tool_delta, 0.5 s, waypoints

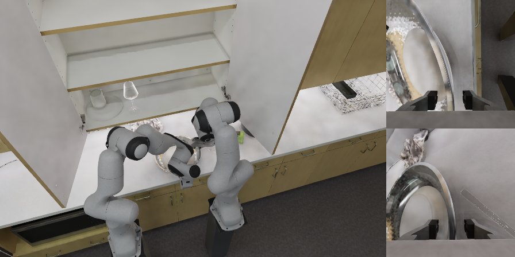R 26 1488 1096, -54 84 4, 80 50 34, 39. L -84 1489 897, -33 82 47, 12 53 -84, 39. Camera 1541, 0 76 65, 100 0 0

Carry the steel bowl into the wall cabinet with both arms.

R500498499499500500501 L498499498501499500501
